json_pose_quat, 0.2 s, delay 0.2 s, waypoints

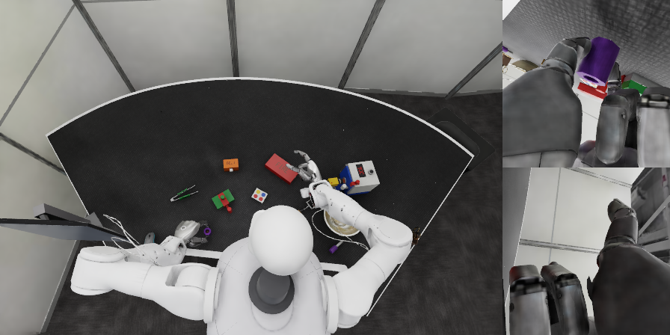R 554 -100 179, 37 92 -10, -82 37 43, 96, tips -67 -43 196, -66 -158 195, -28 -79 95, -8 -80 88, 11 -86 81. L 229 271 42, 7 -49 -87, 99 15 0, 30, tips -49 80 190, -49 121 192, -26 85 90, -5 87 85, 13 92 75. Camera 33 53 1293, 40 2 -92, 6 -100 0
{"right": {"position": [0.554, -0.100, 0.179], "rotation": [0.459, -0.272, 0.690, 0.489], "gripper": 0.096, "thumb": [-0.067, -0.043, 0.196], "index": [-0.066, -0.158, 0.195], "middle": [-0.028, -0.079, 0.095], "ring": [-0.008, -0.080, 0.088], "little": [0.011, -0.086, 0.081]}, "left": {"position": [0.229, 0.271, 0.042], "rotation": [0.194, 0.631, 0.732, -0.168], "gripper": 0.030, "thumb": [-0.049, 0.080, 0.190], "index": [-0.049, 0.121, 0.192], "middle": [-0.026, 0.085, 0.090], "ring": [-0.005, 0.087, 0.085], "little": [0.013, 0.092, 0.075]}}

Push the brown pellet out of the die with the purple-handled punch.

{"right": {"position": [0.507, -0.094, 0.150], "rotation": [0.395, -0.427, 0.707, 0.403]}, "left": {"rotation": [0.195, 0.633, 0.729, -0.173], "gripper": 0.018}}
